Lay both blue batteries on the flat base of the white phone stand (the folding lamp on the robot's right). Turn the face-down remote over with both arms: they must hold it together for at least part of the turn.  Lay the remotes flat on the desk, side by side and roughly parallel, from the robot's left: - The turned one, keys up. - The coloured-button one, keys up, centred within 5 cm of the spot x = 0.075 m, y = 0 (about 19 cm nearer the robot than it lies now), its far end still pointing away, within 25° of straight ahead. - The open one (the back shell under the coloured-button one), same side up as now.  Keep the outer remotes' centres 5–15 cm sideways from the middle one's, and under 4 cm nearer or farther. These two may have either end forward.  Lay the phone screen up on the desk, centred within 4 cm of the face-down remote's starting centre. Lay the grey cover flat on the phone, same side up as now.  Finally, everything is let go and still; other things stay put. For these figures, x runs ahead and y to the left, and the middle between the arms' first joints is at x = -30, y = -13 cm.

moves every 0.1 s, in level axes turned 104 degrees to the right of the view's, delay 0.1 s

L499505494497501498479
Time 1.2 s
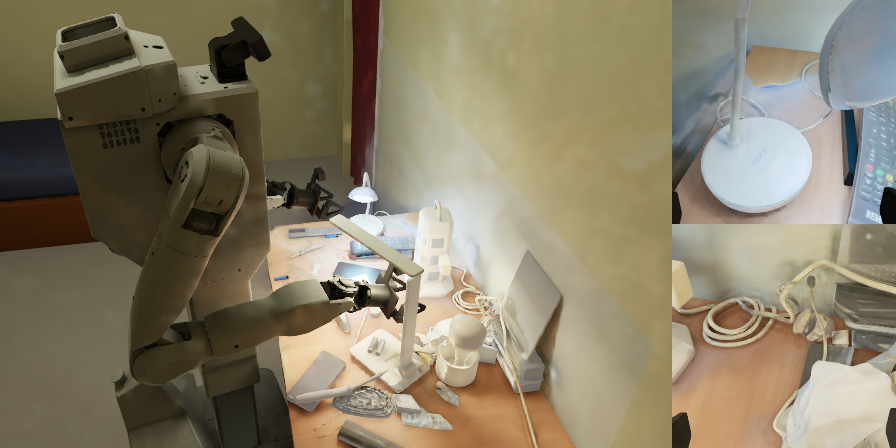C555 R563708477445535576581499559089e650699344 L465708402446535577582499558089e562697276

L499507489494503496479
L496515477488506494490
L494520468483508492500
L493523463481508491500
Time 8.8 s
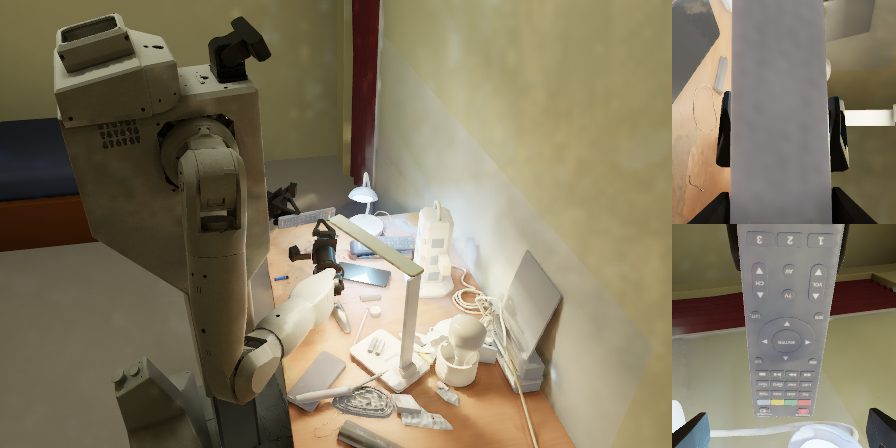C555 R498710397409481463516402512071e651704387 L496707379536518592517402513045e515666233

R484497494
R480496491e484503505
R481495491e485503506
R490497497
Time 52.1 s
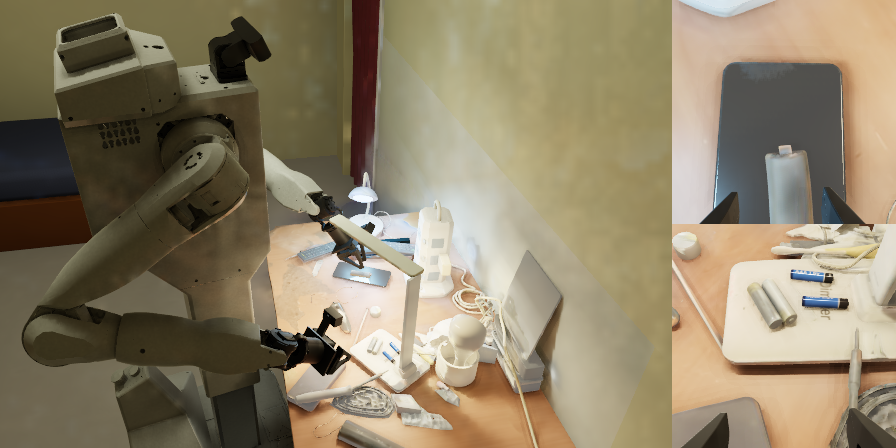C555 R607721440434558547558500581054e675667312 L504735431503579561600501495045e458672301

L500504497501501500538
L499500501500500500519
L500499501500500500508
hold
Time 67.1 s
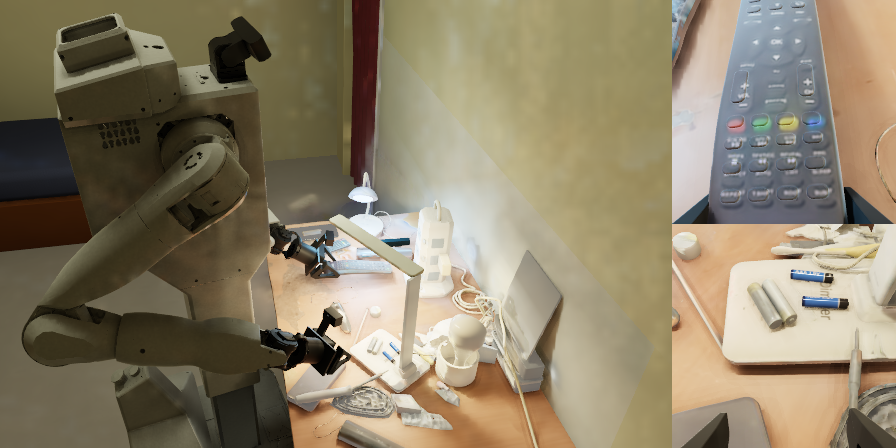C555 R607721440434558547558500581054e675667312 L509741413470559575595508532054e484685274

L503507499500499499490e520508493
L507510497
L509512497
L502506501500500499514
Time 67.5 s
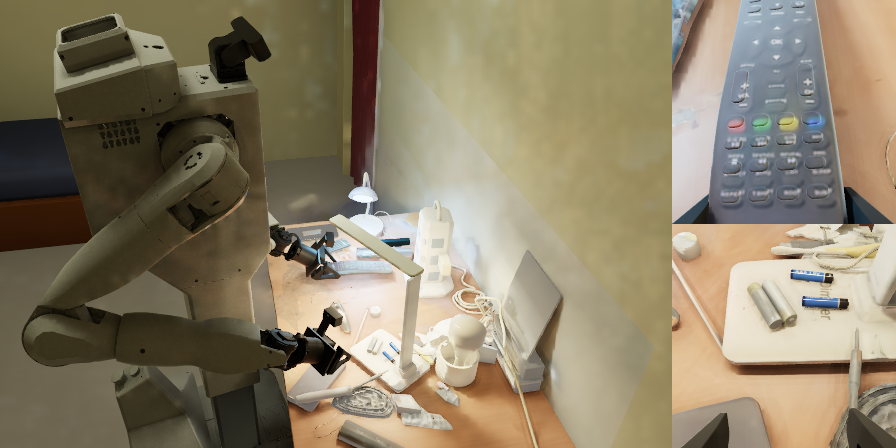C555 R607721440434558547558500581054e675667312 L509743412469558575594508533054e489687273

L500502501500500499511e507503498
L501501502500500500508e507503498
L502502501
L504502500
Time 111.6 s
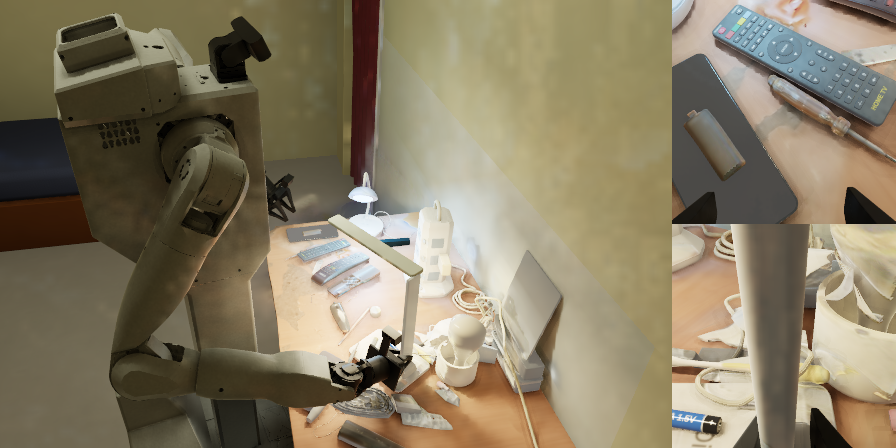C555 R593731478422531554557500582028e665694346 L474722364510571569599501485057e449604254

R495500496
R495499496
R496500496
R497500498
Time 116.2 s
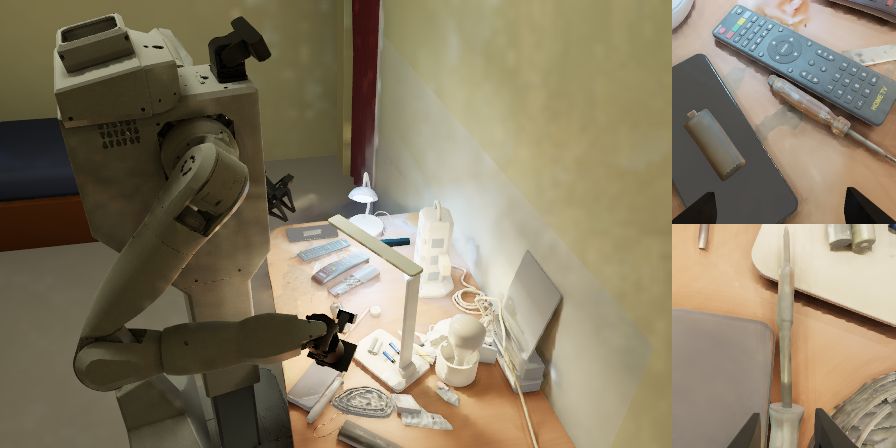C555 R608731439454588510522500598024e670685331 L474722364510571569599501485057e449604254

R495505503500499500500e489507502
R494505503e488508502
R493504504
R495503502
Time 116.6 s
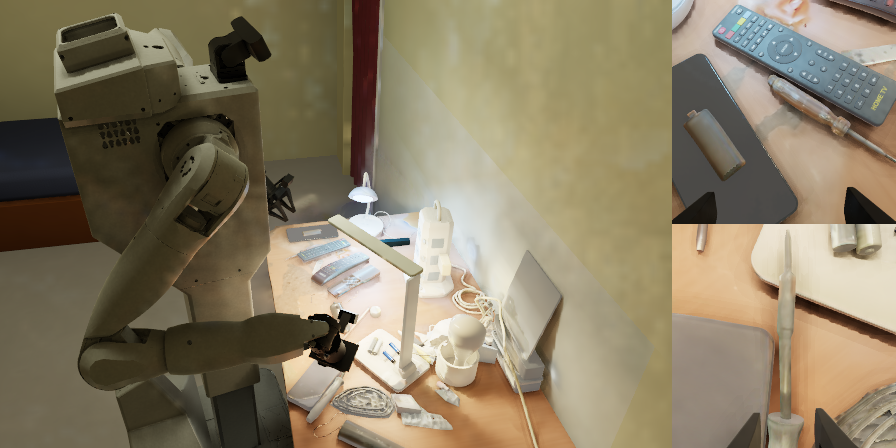C555 R606732440454588510521500598024e668686332 L474722364510571569599501485057e449604254

R498502501
hold
hold
R501502500
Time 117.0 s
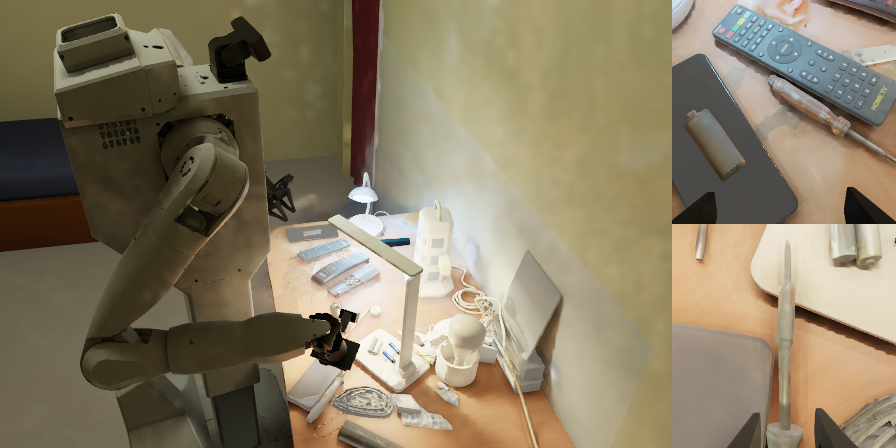C555 R605733440454588510521500598024e667687333 L474722364510571569599501485057e449604254

hold
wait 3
R497506500
R494511501
R490517501
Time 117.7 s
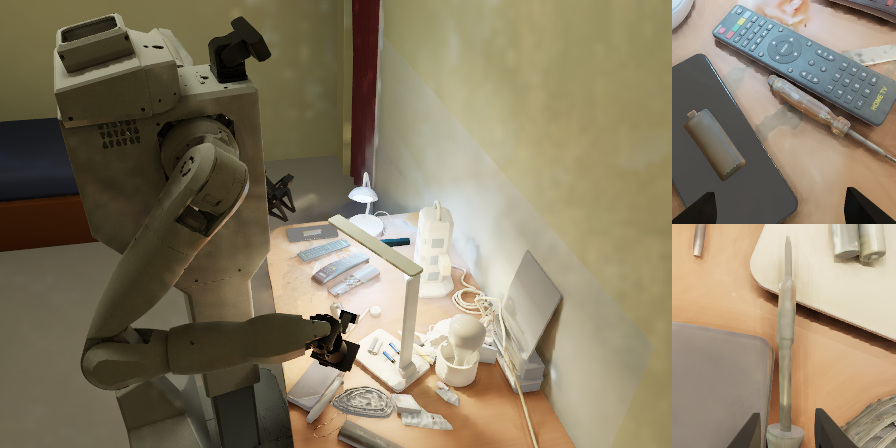C555 R605735440455589509521500598024e666688333 L474722364510571569599501485057e449604254

R490518502
R493512501
R497507501
R498506502
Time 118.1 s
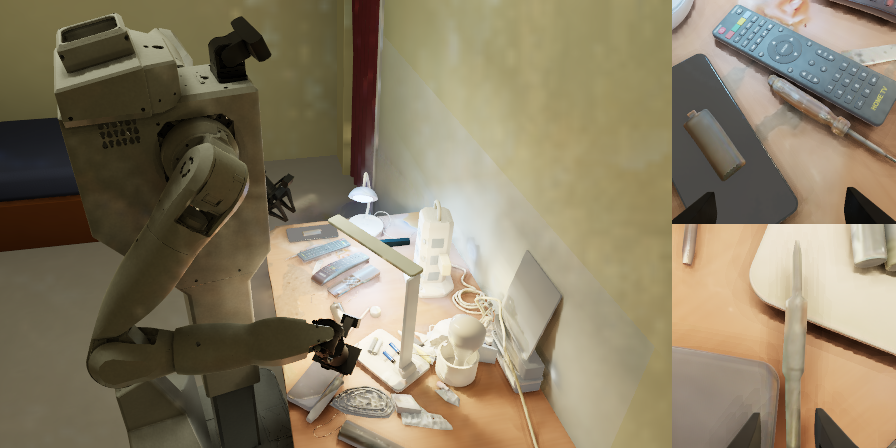C555 R602741440454589509521501598024e664689333 L474722364510571569599501485057e449604254

R499504501500500500475
R499501500500500500475
R500500501500500500490
R500500500500500500495
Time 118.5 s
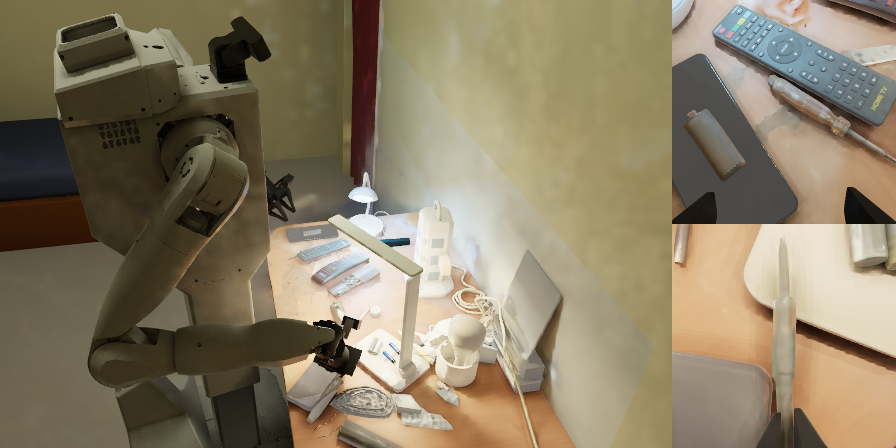C555 R601742440455589509521501598006e663689333 L474722364510571569599501485057e449604254

R500500500500500500495
R500500500500500500495
R500497500
R500494500
R500489500
R500484500
R500486501
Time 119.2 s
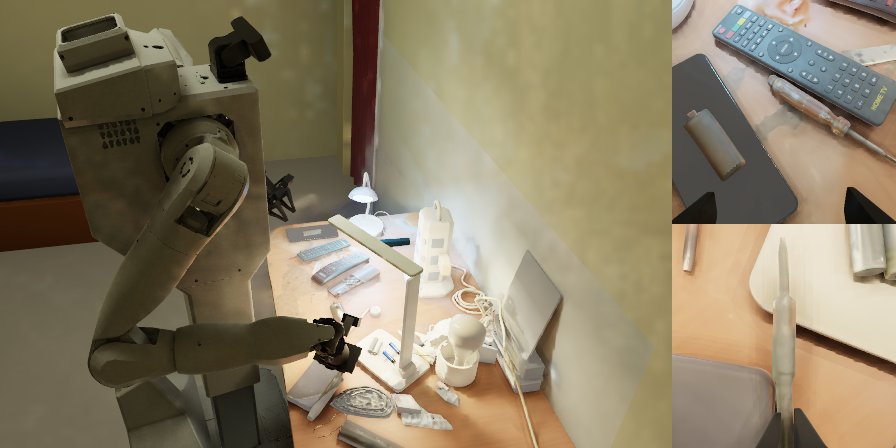C555 R601739440454588509521501598006e663689334 L474722364510571569599501485057e449604254

R501489502
R501494501
R501497500
hold
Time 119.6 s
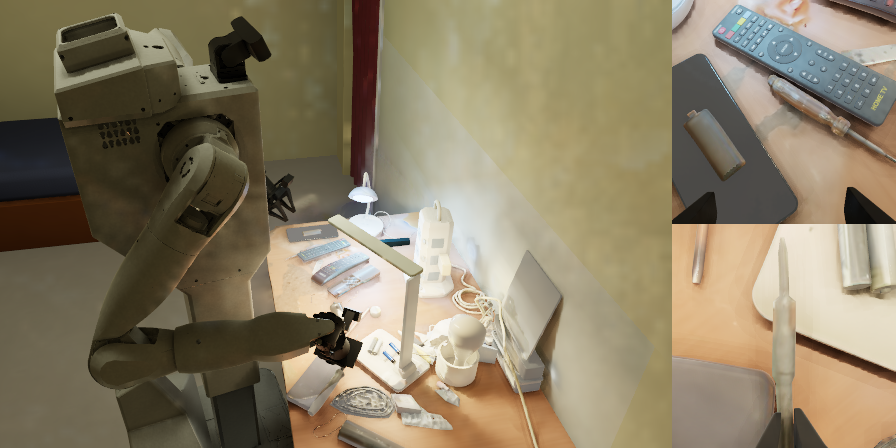C555 R600736441454588509521501598006e664689334 L474722364510571569599501485057e449604254

hold
R500498501
R500498501
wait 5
R503500503500502500495
R505499505500505500495
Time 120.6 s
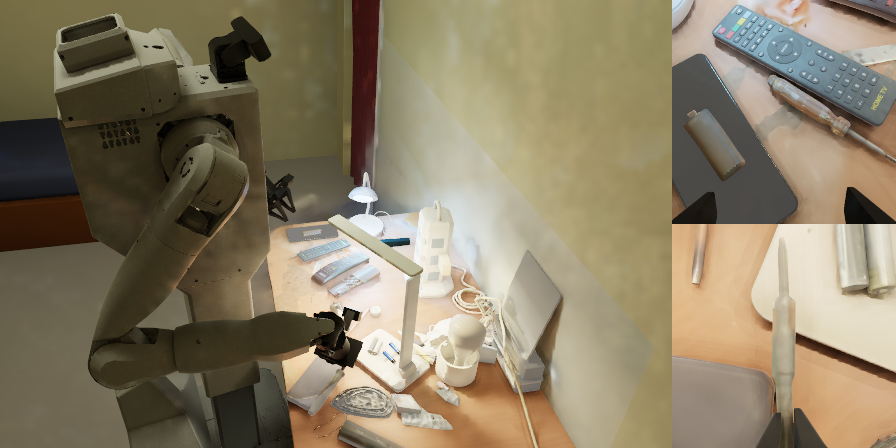C555 R601736441454588510521500598006e664689334 L474722364510571569599501485057e449604254

R508499509500511501495
R510499512500516501495
R511500513500518501495
R509499514500517501495
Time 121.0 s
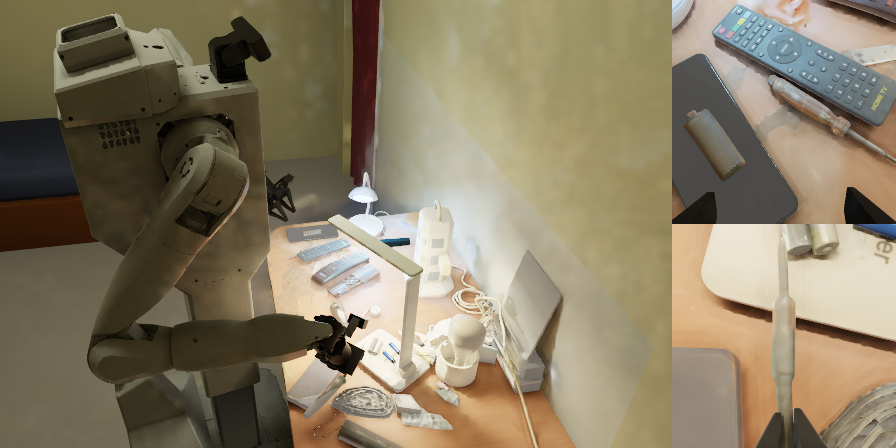C555 R606736445457589517537500593006e660690332 L474722364510571569599501485057e449604254

R504499509500510501495
R503500508500509501495
R506501508500510501495
R507502510501510500495
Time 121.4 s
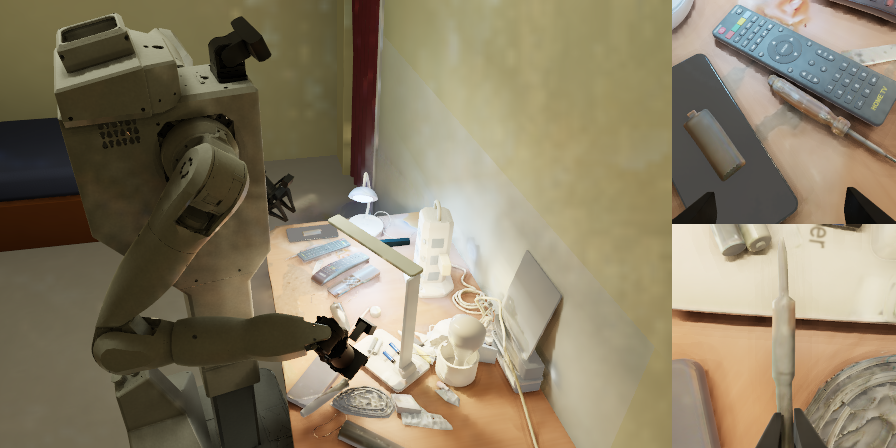C555 R609735449460589524552500586006e653692330 L474722364510571569599501485057e449604254

R502502505500507501495
R501503504499506501495
R503505504500506500495e496501500
R503506505500506500495e496501500
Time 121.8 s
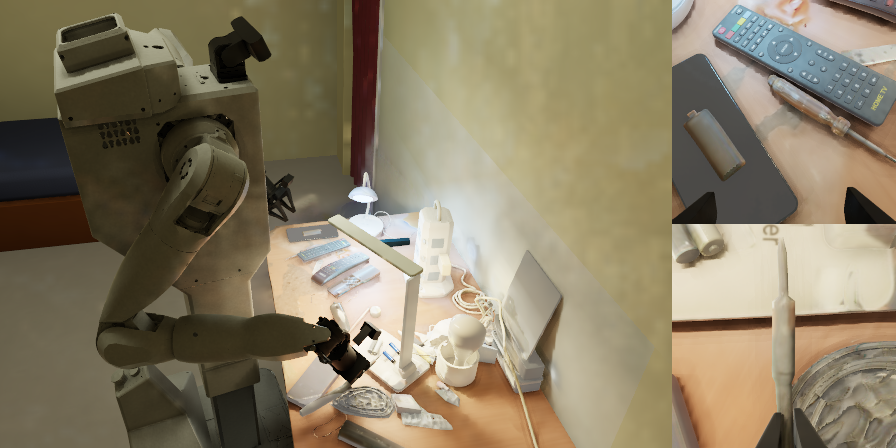C555 R611736452463588528560500580006e648693329 L474722364510571569599501485057e449604254

R502505502499504501495
R500505501
R499505500
R498504500
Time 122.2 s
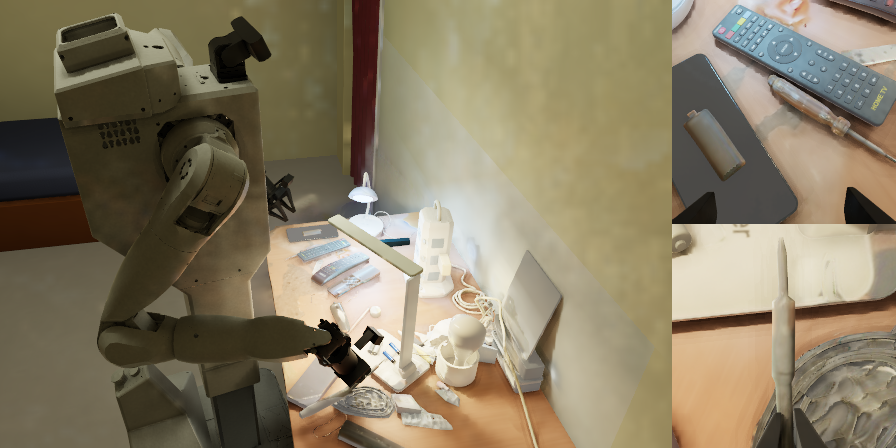C555 R613737453465589530564500577006e647693329 L474722364510571569599501485057e449604254

R498503500
R498502500
hold
hold
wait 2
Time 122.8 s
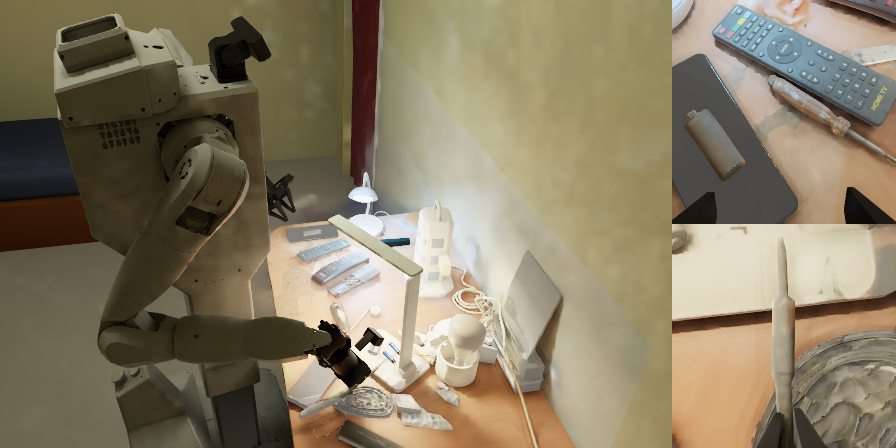C555 R613738453465589530564500576006e647693329 L474722364510571569599501485057e449604254

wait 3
R501501500
R502502500
R502504500
R503505500
R503506500
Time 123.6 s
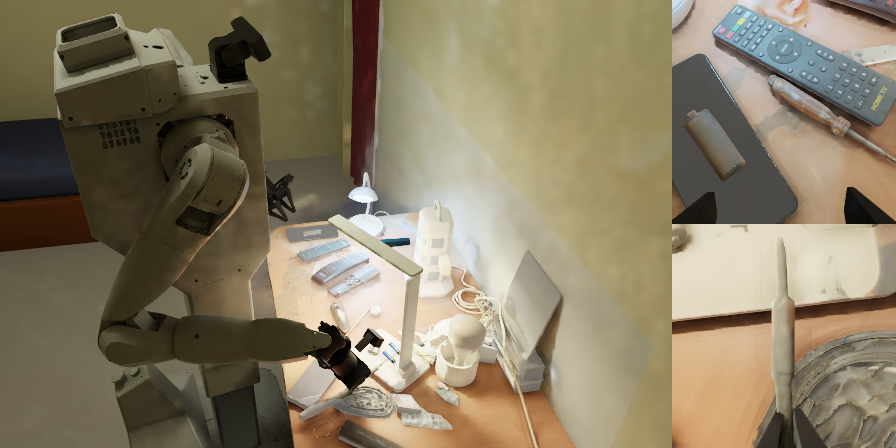C555 R612739452464589529564501576006e646693329 L474722364510571569599501485057e449604254

R500500500
R500500500
hold
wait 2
R501501500500500500514
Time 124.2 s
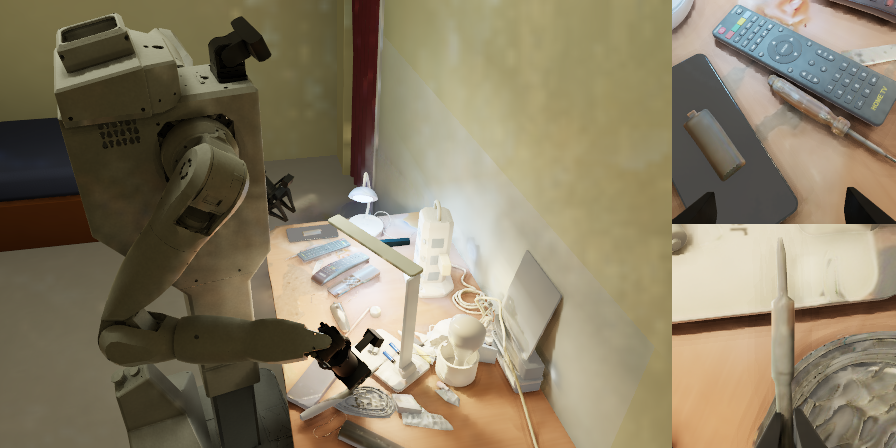C555 R612739453463588530564501577006e646693329 L474722364510571569599501485057e449604254

R501501500500500500511
R501501500500500500508
hold
hold
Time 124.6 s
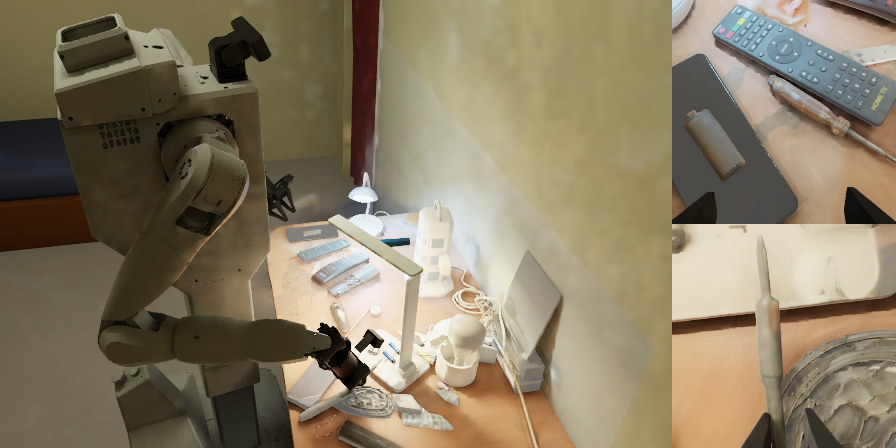C555 R612739453463588530564501576015e646693329 L474722364510571569599501485057e449604254

hold
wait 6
R500501499500499500495
R499501499500498500495
R499501499500497499500
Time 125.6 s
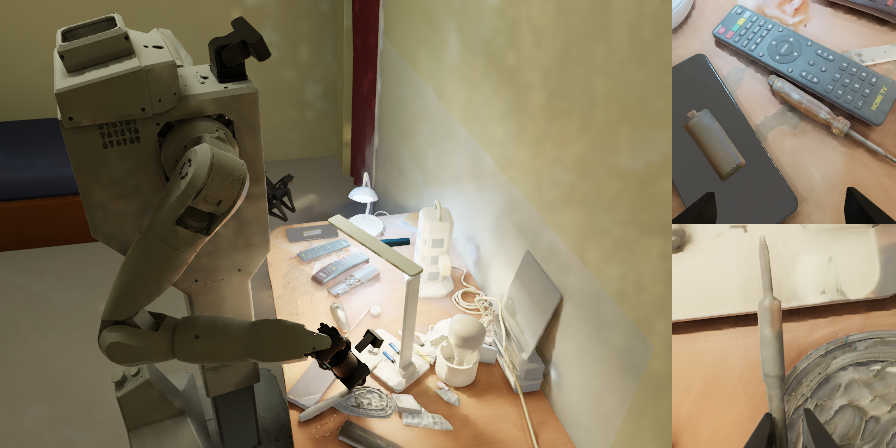C555 R612739453463588530564501577012e646693329 L474722364510571569599501485057e449604254

R500502498500497499500
R500501499500497500489
R500501499500499500489e509498501
R500500499500499500494e508498501
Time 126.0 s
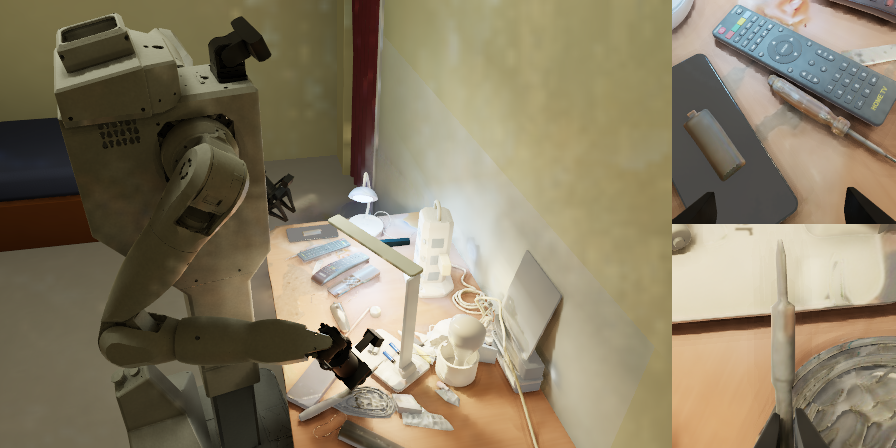C555 R612739453463588529562500578007e647693330 L474722364510571569599501485057e449604254

R500500499500499500494
R500500500500500500494
R500498500
R500495500
R502495503
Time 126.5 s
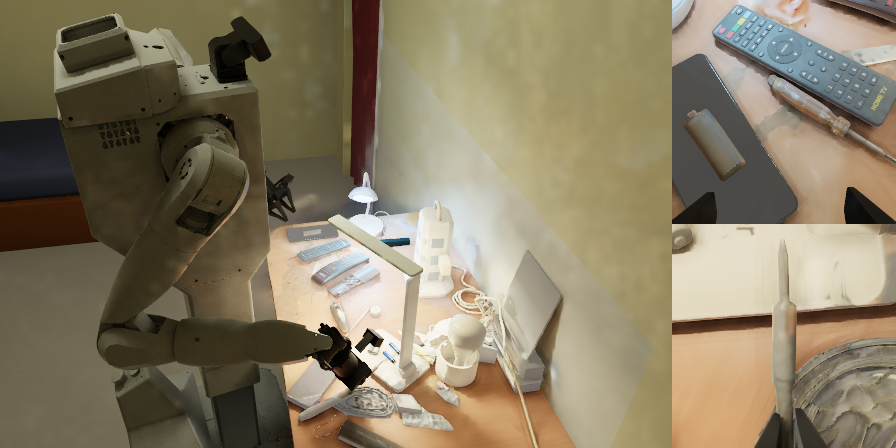C555 R612739453463588529562500578007e649693330 L474722364510571569599501485057e449604254

R503494505500501500494
R504494507
R502495505
R501496505501501500494
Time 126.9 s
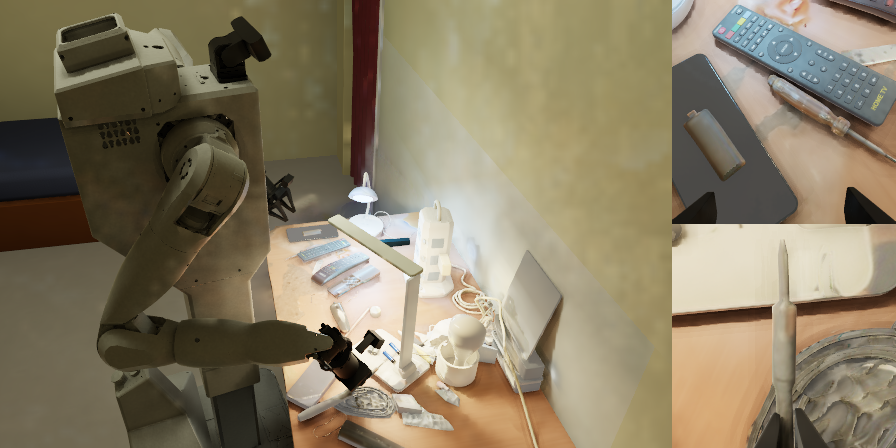C555 R614739453464589528563501578007e650693331 L474722364510571569599501485057e449604254

R502497506
R502497505
R500498503
R499498501
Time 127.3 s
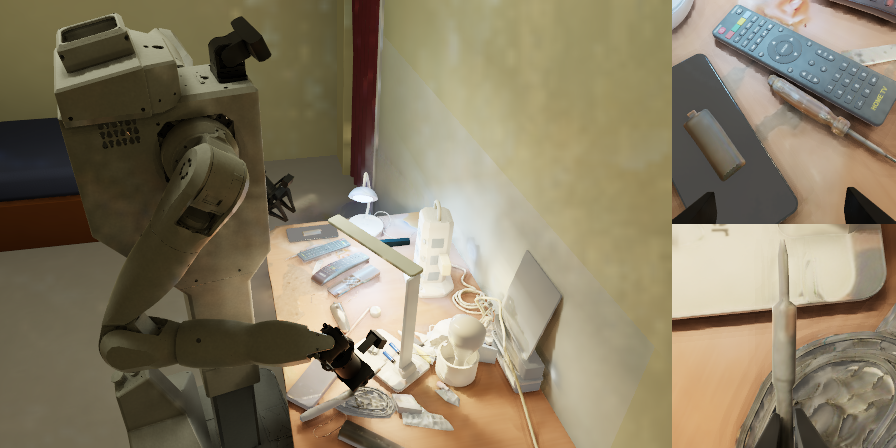C555 R614738455464588530564500577007e650693332 L474722364510571569599501485057e449604254

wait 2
R500500501
R500501501
R500503501
R500505500
R500506500
R499506500
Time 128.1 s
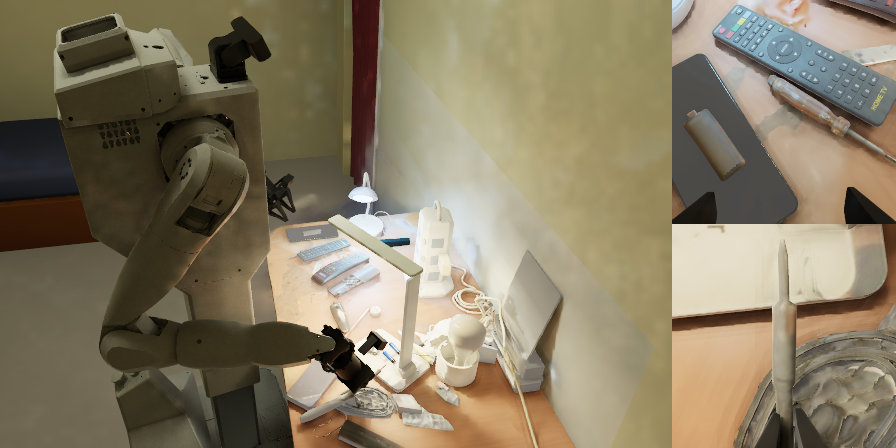C555 R614739455464589529564501577007e649694332 L474722364510571569599501485057e449604254

R500500500
R500500500
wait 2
R500501500500500500514
R500501500500500500507
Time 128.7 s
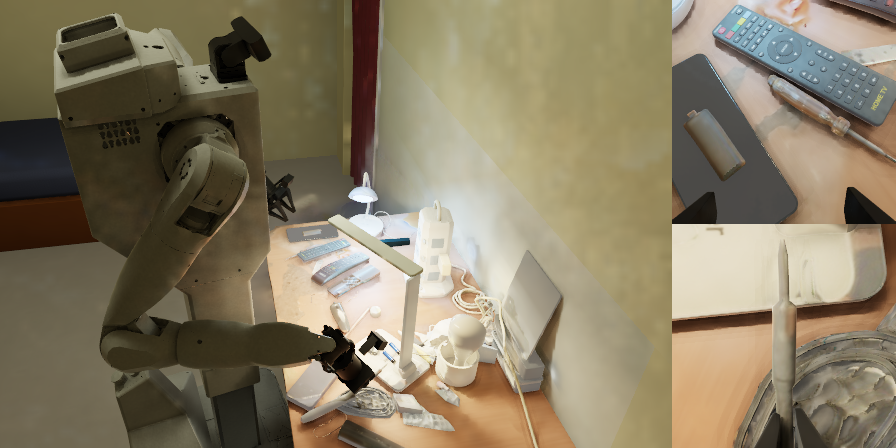C555 R614739455464588530564500577007e649694332 L474722364510571569599501485057e449604254

hold
hold
hold
hold
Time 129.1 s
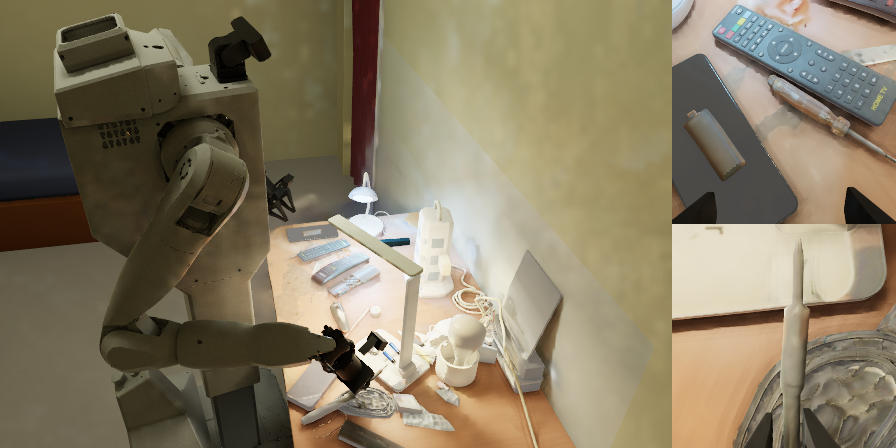C555 R614739455464588529564500577013e649694332 L474722364510571569599501485057e449604254

R500500500500500500512
R500500499500500500512
R500501499500500500508
R499501498
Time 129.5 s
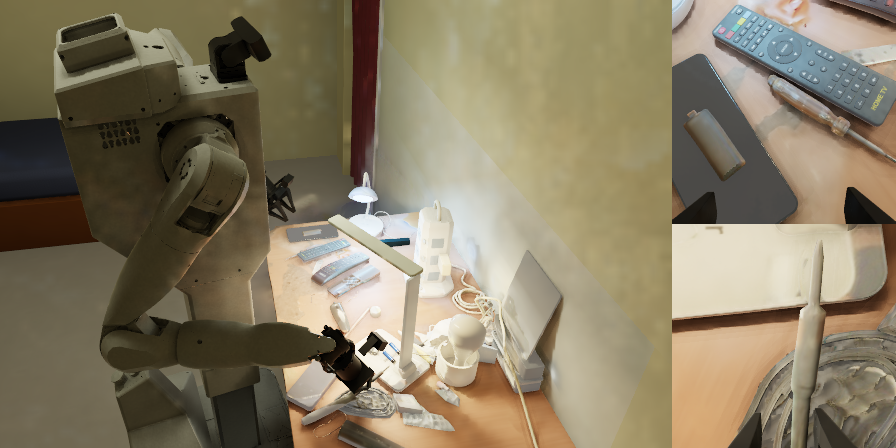C555 R614739455464588529564500577024e649694332 L474722364510571569599501485057e449604254

R499501498
R498501498
R498501498
Re506498500
